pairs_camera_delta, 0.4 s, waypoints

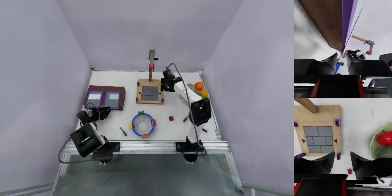R 162 -69 1009, -1 -5 100, 100 4 1, 60. L -308 89 958, 36 -57 74, -2 -80 -60, 35. Camera 973, 2 -50 -87

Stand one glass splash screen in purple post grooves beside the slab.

R: position x=+0 y=+0 z=+0 rotation rx=+0.0 ry=+0.1 rz=+0.0 grip=+1 | L: position x=-4 y=-14 z=+8 rotation rx=+0.4 ry=-2.3 rz=+0.0 grip=-1
